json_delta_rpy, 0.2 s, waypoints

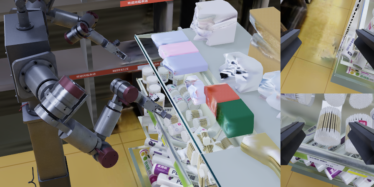R 500 -193 90, 67 20 -71, 29 -96 1, 58. L 437 291 112, 66 23 -71, 31 -95 -1, 70. Camera -2 -1525 1283, 22 76 -61, 96 -28 0

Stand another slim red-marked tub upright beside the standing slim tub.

{"right": {"position": {"x": 0.3, "y": 2.0, "z": 0.3}, "rotation": {"roll": 0.1, "pitch": -0.1, "yaw": -0.1}, "grip": 0.71}, "left": {"position": {"x": 0.0, "y": 0.1, "z": 0.0}, "grip": 0.86}}
